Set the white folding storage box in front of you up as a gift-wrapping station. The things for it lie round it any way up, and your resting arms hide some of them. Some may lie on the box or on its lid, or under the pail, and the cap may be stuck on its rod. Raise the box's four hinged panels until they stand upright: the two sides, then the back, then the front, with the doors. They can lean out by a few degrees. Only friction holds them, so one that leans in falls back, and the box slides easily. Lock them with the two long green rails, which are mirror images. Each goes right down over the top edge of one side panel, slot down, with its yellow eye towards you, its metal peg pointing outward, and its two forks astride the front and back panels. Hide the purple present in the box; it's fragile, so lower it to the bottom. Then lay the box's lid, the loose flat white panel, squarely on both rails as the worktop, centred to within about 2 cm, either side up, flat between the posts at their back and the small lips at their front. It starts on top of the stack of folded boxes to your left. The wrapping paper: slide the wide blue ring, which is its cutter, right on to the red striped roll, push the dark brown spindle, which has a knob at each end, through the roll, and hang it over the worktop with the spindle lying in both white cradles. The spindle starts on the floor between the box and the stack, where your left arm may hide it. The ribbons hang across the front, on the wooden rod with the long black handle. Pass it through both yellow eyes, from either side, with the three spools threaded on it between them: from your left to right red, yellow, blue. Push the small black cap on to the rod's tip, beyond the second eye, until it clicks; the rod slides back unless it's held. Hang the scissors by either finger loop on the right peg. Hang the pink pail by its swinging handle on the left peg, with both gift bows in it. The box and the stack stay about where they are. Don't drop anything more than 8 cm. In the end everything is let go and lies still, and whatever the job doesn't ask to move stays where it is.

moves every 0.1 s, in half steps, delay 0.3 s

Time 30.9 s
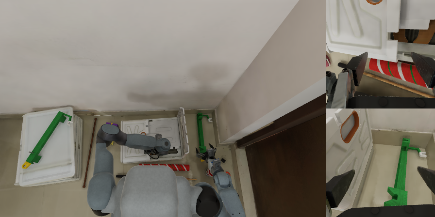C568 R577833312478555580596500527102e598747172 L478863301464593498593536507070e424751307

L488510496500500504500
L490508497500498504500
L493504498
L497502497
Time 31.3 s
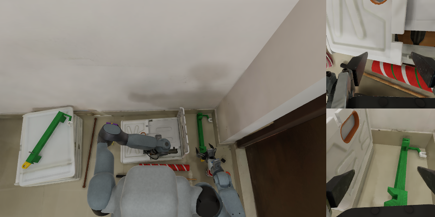C568 R577833312478555580596500527102e598747172 L476865301460592498592540507070e426752308

hold
hold
R497470503500502500460 L497526497
R493440505500504500460 L494550496
R492444507503502501460 L492544495
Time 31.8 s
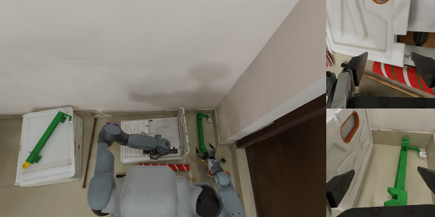C568 R577833312478555580596500527102e598747172 L475866301459591498591541508070e426752307

R480448514501504502472 L488530496
R473446519500506500484 L487524499
R462430529503506501493 L482528498
R475456518 L487518499
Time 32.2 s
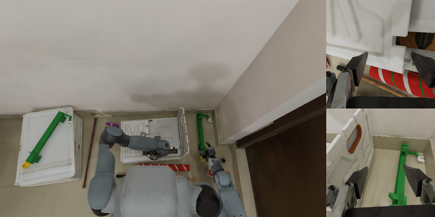C568 R576825313480556581597500524056e598745170 L474873300459591498591541508070e427756306

R466472528504504500500 L489504500
R455488539502508499500 L489496500
R437484547503508501500 L485494499
R454486532 L494494500
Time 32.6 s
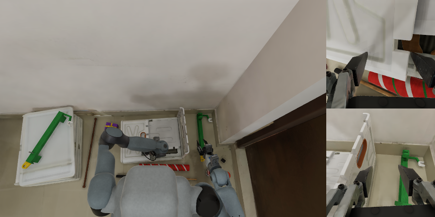C568 R570815317483555581598500520045e596747170 L472877300459591498591541508070e427757305

R454490532503504501500 L497484499
R451496540502508499500 L497474499
R437492547503508501500 L496470500
R454492532e498540539 L496480500
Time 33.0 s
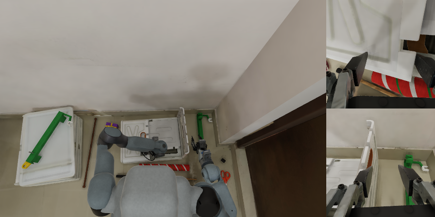C568 R561814324487555583599500515045e593757176 L470876300459591498591541508070e425756305

R454492532503504501500e500536545 L491462499500500489500
R449494541502506499500 L485438499501500480500
R453496533 L487446499503502484500
R478498515 L486448497503502484500
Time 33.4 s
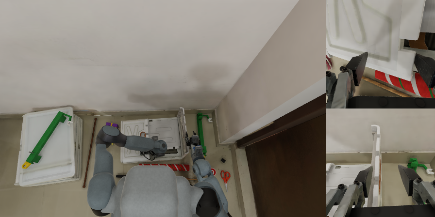C568 R552813331492554584600499510045e589768183 L470871300461592498592539508070e421753306

R497502503e522494513 L479438495503502480500e422438491
Re531490514 L473434497504500481500e418434486
L469438497508502482500
L462440495514504482500
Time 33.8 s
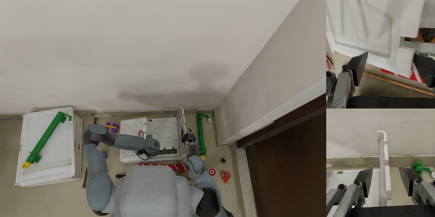C568 R545812336493553584600500508045e586775189 L467861300471596499595529508070e409746305

L460442491515504484500
Re526488514 L459446488516502485500
Re534486515 L453446488518502485500
L454450485516502485500
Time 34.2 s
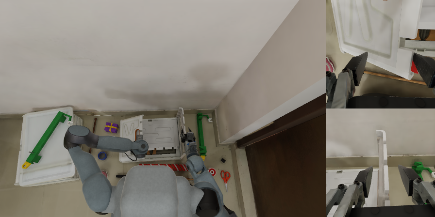C568 R545812336494554584600499508045e590774191 L460849300484599506598515509070e390733300

L449456485517502487500
L446460486518500485500
Re524488512 L447464484516500485500
Re529486515 L442470483517498487500
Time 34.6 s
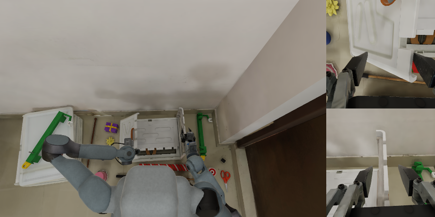C568 R545812336494554584600499508045e594772194 L450837300497598522600501509070e371722281

L437474485518498485500
L439478485516496485500
L435484486517494487500
Re519490512 L439488491517496487500
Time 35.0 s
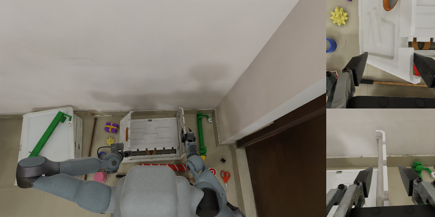C568 R546812336494553584600499508045e597770196 L438829299507593536599489508070e357714252

Re525488514 L440496488513496489500
L452498492509496495500e513470433
L459500494507496497500e510474464
L469500497507498495500
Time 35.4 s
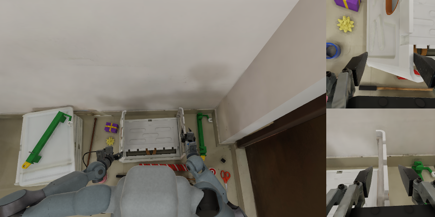C568 R546812336494553584600500508045e599770197 L427826298516587547597478507070e355707219

Re514492510 L468504495
Re519490512 L474502499504498499500
L478500500
L480502497504498499500
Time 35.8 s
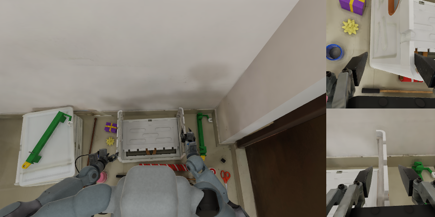C568 R545812336494553584600499508045e600769198 L420825296519583552596473508070e357703209

L482502498
L481502496502500499500
Re514492510 L486502497
Re514492510 L490502497
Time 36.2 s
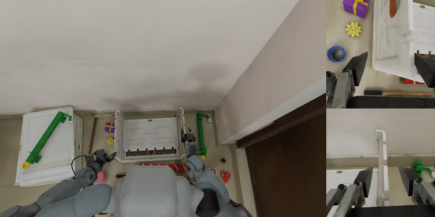C568 R545812336494553584600499508045e603768199 L416825297520581555596472508070e359701205

hold
hold
hold
hold
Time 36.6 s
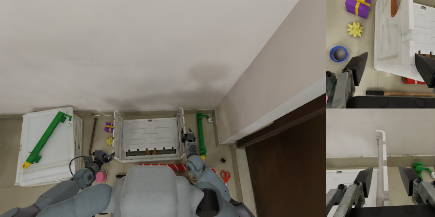C568 R546812336494553584600499508045e604767201 L414825296520581555595471508070e359701203

R499518503500502500500 L505470502
R498536505 L510442505
R497536503500502500500 L515444507
R498538505500502500500 L523456528510516503486
R494544507500504500500 L528460547511528507486
R497534503 L520472537508520503490
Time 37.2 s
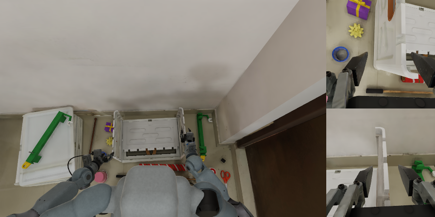C568 R545816337495553584600499507045e603769201 L414819296519581555596472508070e361699199

R498514501500500500460 L518482542510522505500e487504533
R501500502500500500460 L523488549512530508500e480508550
R500500500500500500467 L524486559513534512500
R500500500500500500486 L524486557513536512500
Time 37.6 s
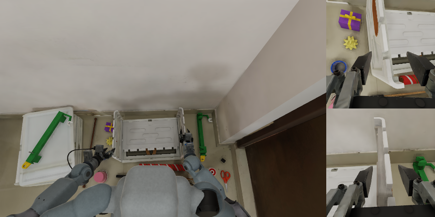C568 R545823337496553584600499505045e600771202 L418813302524579556596474494057e361699198

R500500500500500500492 L527488550512536510500
R500500500500500500492 L529490543511534511500
R502500499500500500492 L536492527509536512500
L539492519507536512500
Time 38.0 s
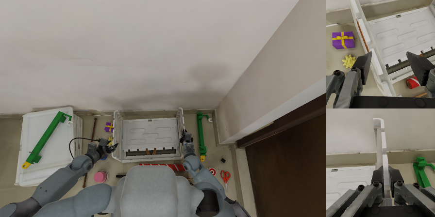C568 R545823338496553585600499505009e600771202 L424810313534576556593484466057e357702209

L542496503503536514500
L547496495502536512500
L551500487502536512500
L553504482501536515500
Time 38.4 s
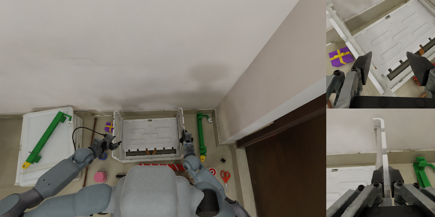C568 R544823338496553585600499505009e600771202 L430810317540576551583493445057e355705216

L553516482502536516500
L554526484504536518500
L543546488506528517500
L536562493509522518500
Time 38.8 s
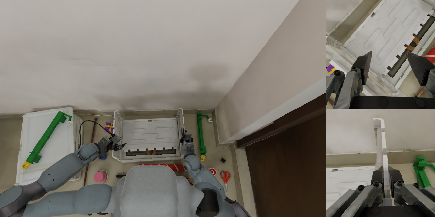C568 R544823338496553585600500505009e600771202 L440811314543581539564504423057e354708226

L525562493508516516500
L519562495508514514500
L515568499508512516500
L517574500510512515500e517552556
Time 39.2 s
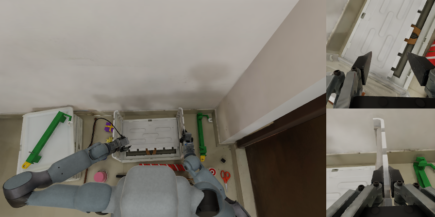C568 R544823338496553585600500505009e600771202 L448821313539584537546516413057e354713240

L512552498506508511500e513540534
L510552498506506511500
L514560508510510515500
L518576497508514516500
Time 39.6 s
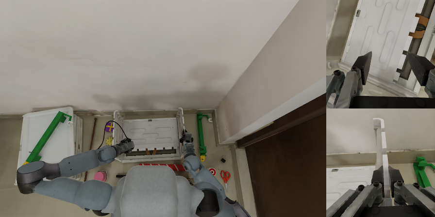C568 R544823338496553585600500505009e600771202 L451834313533586539536527411057e357721252

L510552498506508511500
L508554499507508512500
L512560504509510514500
L515564499509510514500
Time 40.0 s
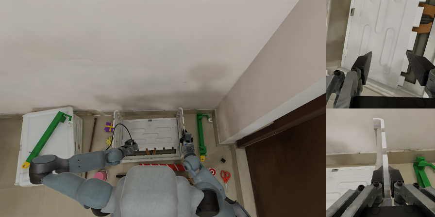C568 R544823338496553585600500505009e600771202 L454845314528586543527536411057e361730261

L506556500507508512500
L506532498502506506500
L503522501504504505500
L505524502505504507500e522512530
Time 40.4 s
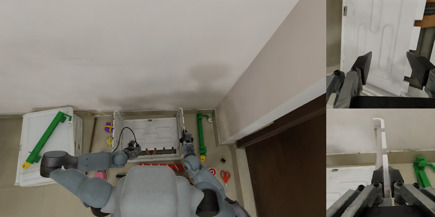C568 R544823338496553585600500505009e600771202 L456857315523585547517544412057e367738268

L508528499502504506500e523512534
L503520503504504505500
L501516504504504505500
L504516499
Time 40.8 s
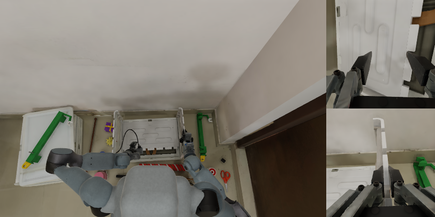C568 R544823338496553585600500505009e600771202 L457862315521585548513547413057e370742272

L504516500503502503500
L504514500503502503500e519504527
L506514498501504504500e520498531
L503506503
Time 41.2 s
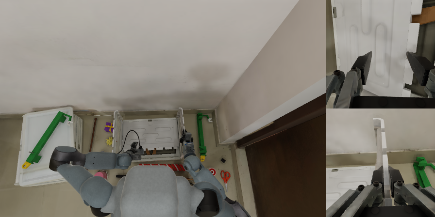C568 R544823338496553585600500505009e600771202 L458866316519584550509549413057e373744275

L501500504
hold
hold
hold
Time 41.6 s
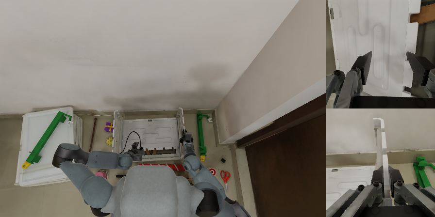C568 R544823338496553585600500505009e600771202 L458868315518584550507550414057e376745279

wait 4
L490528495
L478556493500502500500
L478546491
L489536504
L504538516
L501518515e516502520
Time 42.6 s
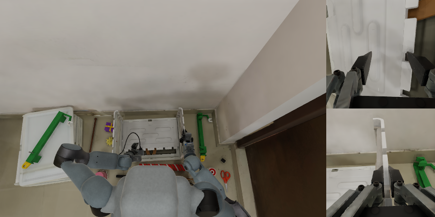C568 R544823338496553585600500505009e600771202 L456873315519584551506550414057e377747279

L495490510e504484518
L502462510
L504448505
L502428510
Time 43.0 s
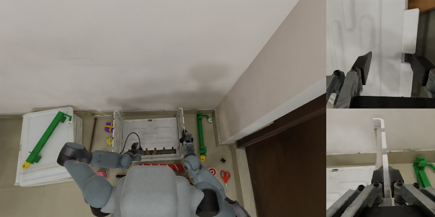C568 R544823338496553585600500505009e600771202 L456878317518584550506550414057e379748281

L502414516
L503404531
L504398539e476428505
L503396552e481424507
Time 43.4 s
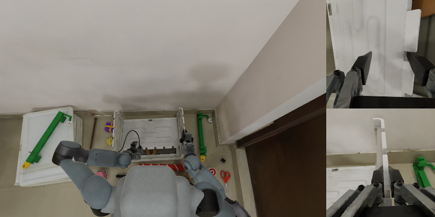C568 R545823338496553585600499505009e600771202 L456867318518585550506550413057e376741281

L502398561
L499404571
L499410575
L498418586497500499500
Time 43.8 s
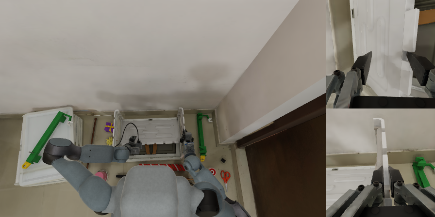C568 R545823338496553585600499505009e600771202 L455849324518585549506549413057e371728282

L498426591490500497500e511424524
L494438592490500497473e520428531
L490452587492500501473
L489464573490498502481
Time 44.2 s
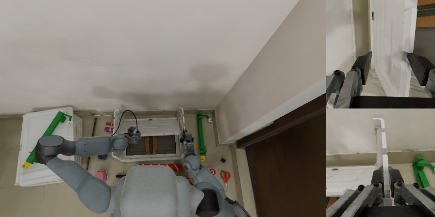C568 R545823338496553585600499505009e600771202 L455833337519587545506545411057e370716283

L492472576489498500495
L493476577489500500500
L490482570491498499500e536466533
L491486555e530470527
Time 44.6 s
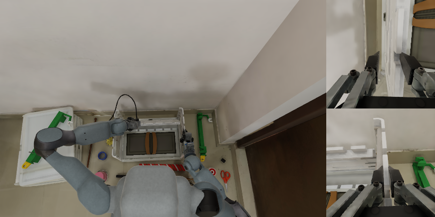C568 R545823338496553585600499505009e600771202 L455824351520591537506536407031e375705289

L488492543496500501500
L493498533
L495496532498498501500
L496498523496498500500
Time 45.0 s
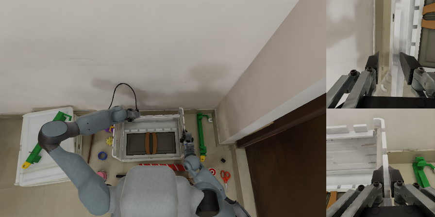C568 R545823338496553585600499505009e600771202 L454821363521593531506531405031e381699295

L497498520
L497498520e518486513
L500498517e520484514
L496498519498502501500
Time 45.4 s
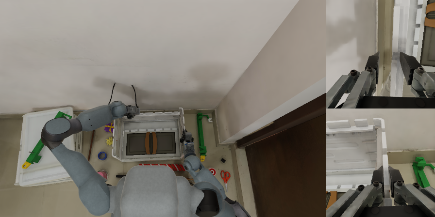C568 R545823338496553585600499505009e600771202 L453821368520594529507528404031e384698297

L496498517
L495498510
hold
hold
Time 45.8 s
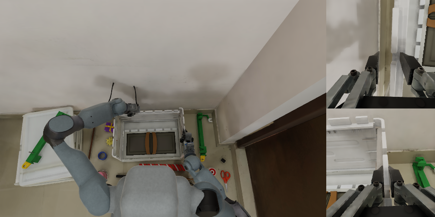C568 R545823338496553585600499505009e600771202 L453821371521594527506527404031e387696299

hold
L502466493
L503432484
L519450465504502499540
L534488442507504497540
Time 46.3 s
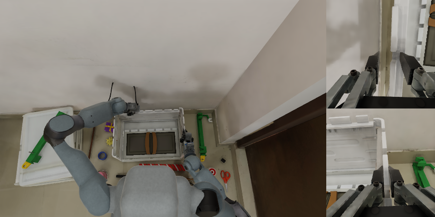C568 R545823338496553585600499505009e600771202 L453819371520594527506526404031e387696299

L539510421505504496540
L527508447501504497540
L527516453501504497530e503494503
L531524452503504497517e507498506
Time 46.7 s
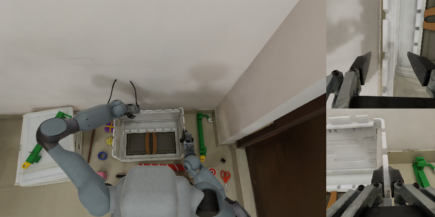C568 R545823338496553585600499505009e600771202 L456812364521593531506530405065e383692295

L538532432501506497505
L528522451
L530534461495502493500
L537548473492500490500
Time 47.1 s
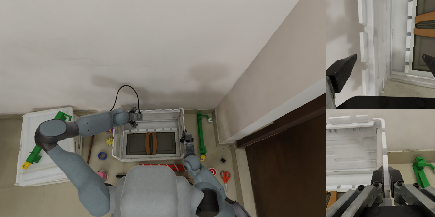C568 R545823338496553585600499505009e600771202 L461815355524591533504533406100e382692294

L540560470488500492500e531522531
L528538483493502494500e529506525
L521542494491500493500
L526556496486498490500
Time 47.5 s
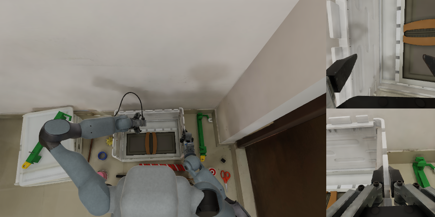C568 R545823338496553585600499505009e600771202 L469823347529591529505529404101e383697297

L535566495483500489500
L523544500489500493500
L522544500489498493500
L533554498485498489500
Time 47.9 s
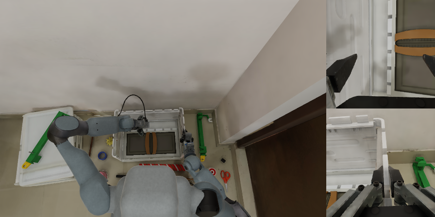C568 R545823338496553585600499505009e600771202 L474831345534592522506522403101e389701302

L535566497483498489500
L520548503489498493500
L522546502488498492500e517552506
L532554499485498489500e524564506
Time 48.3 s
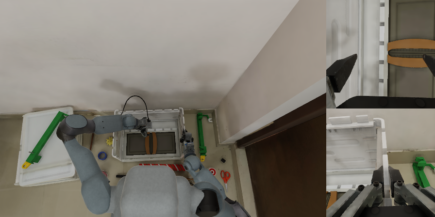C568 R545823338496553585600499505009e600771202 L481843344541591512507509401101e395710306

L537566497483500489500
L524546502489498493500
L521546505491498493500
L528552500486498490500
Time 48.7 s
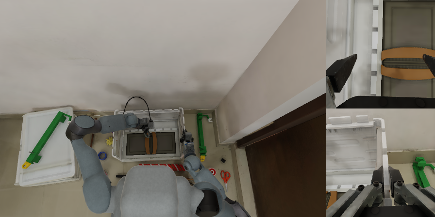C568 R545823338496553585600499505009e600771202 L488853343547588502507499400101e400721308

L529556498486498490500
L522548502488498492500e529562493
L508528505494498496500e514538492
L510522505497498497500
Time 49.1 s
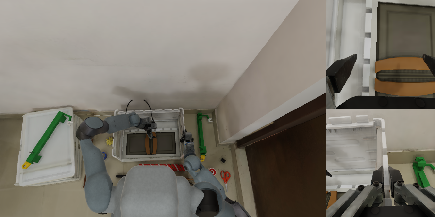C568 R545823338496553585600499505009e600771202 L494863342553585494507489401101e407731310

L515520501494500496500
L516524496494500496500
L507522502497498497500
L507516502497498497500
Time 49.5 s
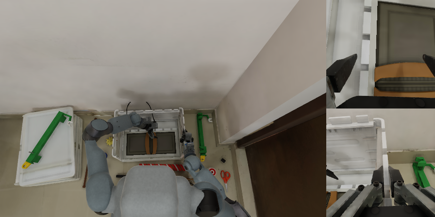C568 R545823338496553585600499505009e600771202 L497869342556582490507483402101e412739309

L509514501495500498500
L509514501
L507514502497498497500e507526491
L506512498e505526490
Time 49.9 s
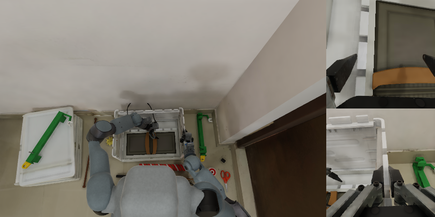C568 R545823338496553585600499505009e600771202 L499873342558581487507480402101e415744309

L504508500
hold
hold
hold
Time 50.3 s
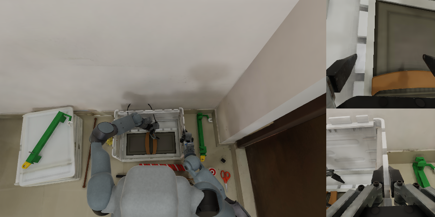C568 R545823338496553585600499505009e600771202 L500875342559580486507478403101e418748307

hold
L495528504499502498500
L487554511
L491562510499500503500
L500552506
L500500500500500500500
